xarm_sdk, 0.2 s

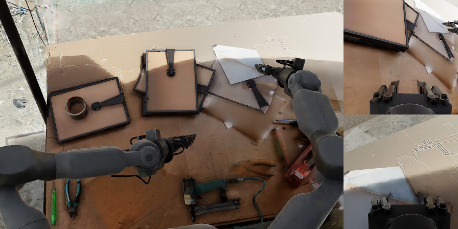R 735 -532 21, 68 12 -72, -15 -94 -30, 63. L 449 -158 92, 40 -57 -72, -18 -82 55, 41. Camera 103 -37 1207, 37 -6 -93, -15 -99 0
right.set_servo_cartesian([734.6, -531.9, 20.7, -157.5, -38.4, -23.6])
right.set_gripper_position(597)
left.set_servo_cartesian([448.9, -157.6, 92.0, 142.7, -25.4, 5.5])
left.set_gripper_position(386)

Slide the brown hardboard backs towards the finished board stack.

right.set_servo_cartesian([708.6, -536.8, 19.4, -158.4, -37.6, -17.1])
right.set_gripper_position(590)
left.set_gripper_position(383)
